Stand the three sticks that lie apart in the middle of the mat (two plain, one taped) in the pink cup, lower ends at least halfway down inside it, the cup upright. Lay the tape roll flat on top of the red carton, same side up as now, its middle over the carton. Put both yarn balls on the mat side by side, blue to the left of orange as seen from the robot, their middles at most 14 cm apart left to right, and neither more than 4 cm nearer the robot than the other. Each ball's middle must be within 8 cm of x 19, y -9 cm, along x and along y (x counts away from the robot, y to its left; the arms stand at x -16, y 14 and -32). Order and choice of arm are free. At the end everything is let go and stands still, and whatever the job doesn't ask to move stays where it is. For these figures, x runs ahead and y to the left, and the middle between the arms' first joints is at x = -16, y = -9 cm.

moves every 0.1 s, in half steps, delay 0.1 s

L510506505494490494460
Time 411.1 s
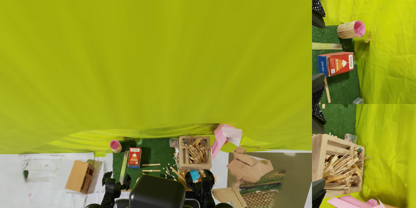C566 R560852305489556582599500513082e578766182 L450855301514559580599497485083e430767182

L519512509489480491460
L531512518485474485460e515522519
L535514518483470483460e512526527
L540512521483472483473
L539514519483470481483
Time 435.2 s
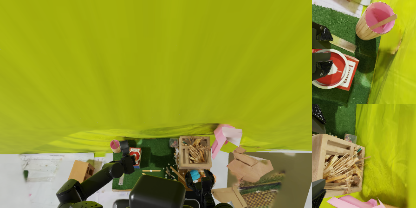C566 R560852305489556582599500513082e578766182 L459882325491594533596500527008e410776255

L502500500500500500513
L500500500500500500506
hold
hold
hold
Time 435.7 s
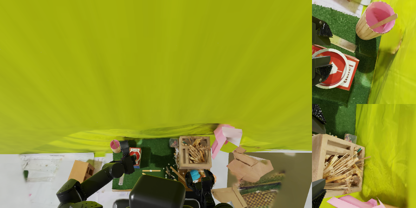C566 R560852305489556582599500513082e578766182 L459882325491594533596500527021e410776255

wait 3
L500476498498498498500
L500450498496496498500
L507434491492488495500
L517430483489480489500
L530460472487474485500
L536492463483472485500
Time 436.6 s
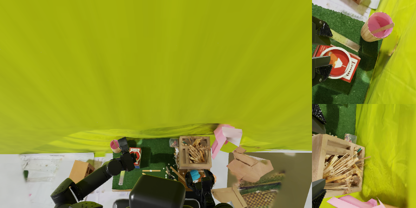C566 R560852305489556582599500513082e578766182 L462868322493597525592496540021e408775253

L545514457481472485500
L545522459481470485500
L543528455481470485500
L543530455481470485500
L541532457479470485500
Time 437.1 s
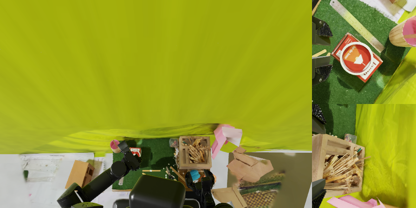C566 R560852305489556582599500513082e578766182 L474873311502600508577493563021e414780249

L541534457479470485500
L539538459481470485500
L539544459481470485500
L528552470483474487500
L517554481487480489500
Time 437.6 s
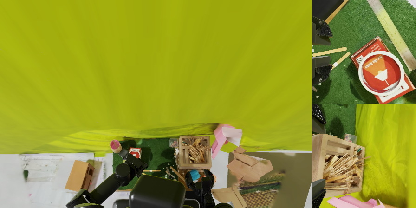C566 R560852305489556582599500513082e578766182 L484884302516599494558496581021e423784246

L509548487489484493500
L507534489492488495500
L506526498496492496500
L500524500496494498500
L500520500496496498500
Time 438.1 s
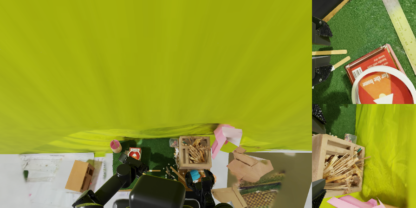C566 R560852305489556582599500513082e578766182 L485893300520597489550499587021e428786247

L500516502498496498500
L500514502498496498500
L502512500
L502512502498496498500
L502512502
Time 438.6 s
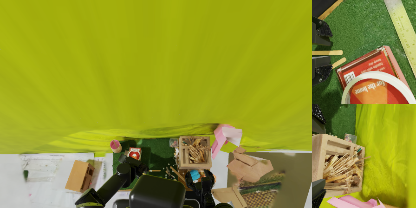C566 R560852305489556582599500513082e578766182 L485897300522597488548500588021e431786249

L500508500
hold
hold
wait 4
L498504502500498498500
L498508506500496498500
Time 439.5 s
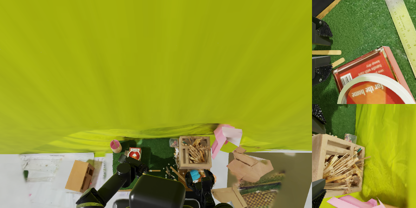C566 R560852305489556582599500513082e578766182 L486898300523597488547500588021e432786250

L496508504
L500504502
L500504500
hold
L500502502
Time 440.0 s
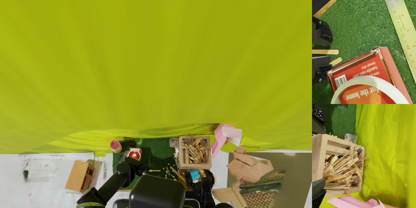C566 R560852305489556582599500513082e578766182 L485900301523596488545500589021e432786250

L500502500
L500502500
L500504500e495496510
Le493496513
L494504502
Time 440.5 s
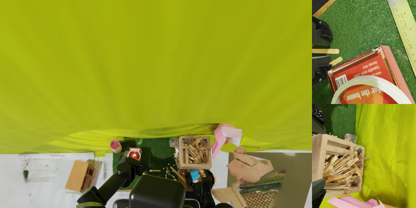C566 R560852305489556582599500513082e578766182 L486900301524596488545500589021e432786251

L494504500
L496504498
L498504498
L500500500
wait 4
L500500498500500500485
L500500500500500500485
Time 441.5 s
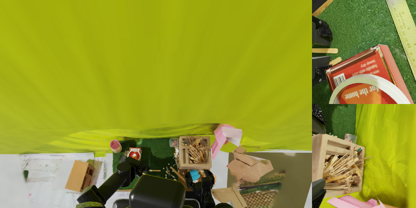C566 R560852305489556582599500513082e578766182 L486900301524596488545500589018e432785252

L498502500500500500489
hold
hold
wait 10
L498474500502502502500
L498446500506504502500
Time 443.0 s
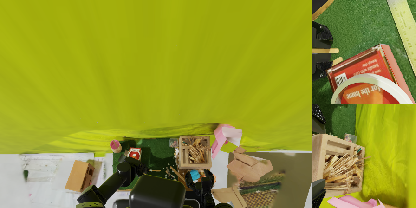C566 R560852305489556582599500513082e578766182 L485898301523597488546500589009e429785250

L502414500516512505500
L502396496523518510500
L508386493527522512500
L508386493529524512500
L494394504529522514500
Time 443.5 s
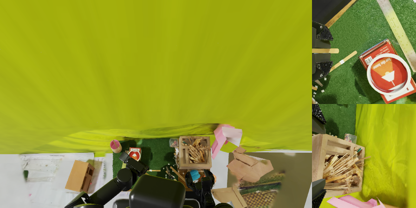C566 R560852305489556582599500513082e578766182 L486872301513599505560488579009e418783242

L483404515529520516500e467486482
L466418530529518520500e467484492
L455430539529518520500
L449446546525514520500
L449458546521512519500
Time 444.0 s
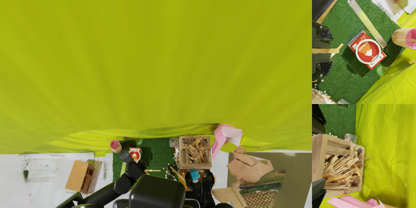C566 R560852305489556582599500513082e578766182 L477853309499596529574481565009e409779240

L457464543519510515500
L453466545521508517500
L451468546521510519500
L455474539519508517500
L453478543521508519500
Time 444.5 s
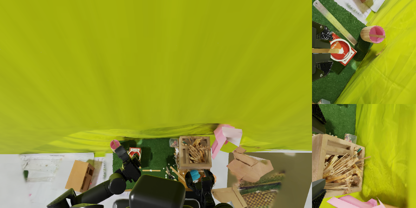C566 R560852305489556582599500513082e578766182 L465844320488588546581482555009e403774243

L451482546523508520500
L458490537517506517500
L458496537517504519500
L449498546524504522500e503506488
L462502531517502517500e505506486
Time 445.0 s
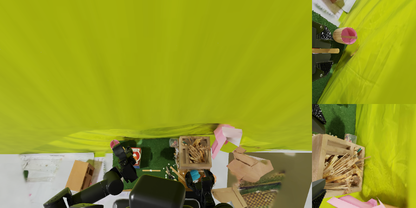C566 R560852305489556582599500513082e578766182 L454841331476573564587487548009e401773243

L462510527517502517500
L455510541524504522500
L466512526515502517500
L474510524513500513500
L470506530517502515500
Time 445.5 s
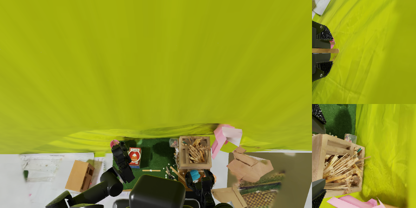C566 R560852305489556582599500513082e578766182 L445843339468559574589493545009e403775242

L468508528515502515500
L477506520511500511500e516512493
L483504517509500509500e516512493
L483506513507500508500
L483504513507500508500
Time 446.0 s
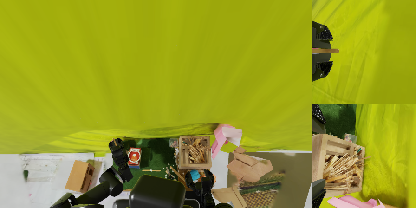C566 R560852305489556582599500513082e578766182 L439844344463547580590498543009e406777241

L487502511506500506500
L489502511506500506500
L489502511506502506500
L491502511504502504500
L491502509504500504500
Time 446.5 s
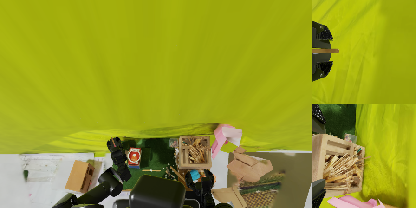C566 R560852305489556582599500513082e578766182 L436845346461541582590500543009e408778241

L496500506
hold
hold
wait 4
L500520500
L502538500
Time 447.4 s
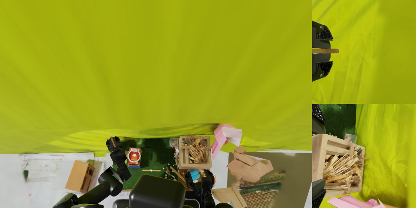C566 R560852305489556582599500513082e578766182 L436846347461539583590500543009e410779242

L502558496
L500566494
L498544494
L500538496
L500540498
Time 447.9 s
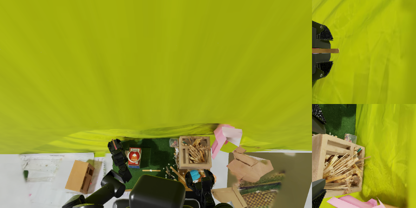C566 R560852305489556582599500513082e578766182 L436859347461540583590500543009e418783242

L500540496
L496526498
L498522500
L498520500
L498518500
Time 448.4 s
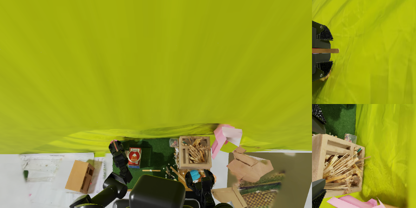C566 R560852305489556582599500513082e578766182 L436866346461540583590500543009e424785243

L496514500
L496514500
L498514500
L498514500
L498510500
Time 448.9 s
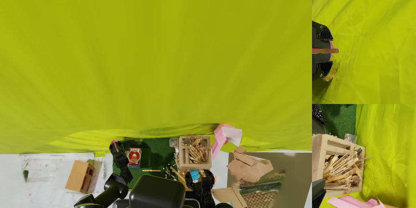C566 R560852305489556582599500513082e578766182 L436870346461540583591500542009e428786244

L496506498
hold
hold
hold
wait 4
L500500500498500500513
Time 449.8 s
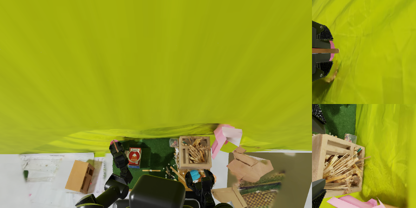C566 R560852305489556582599500513082e578766182 L436870346461540583590500543009e429787244

L500500500500500500513
L500500500500500500511
L500500500500500500505
hold
hold
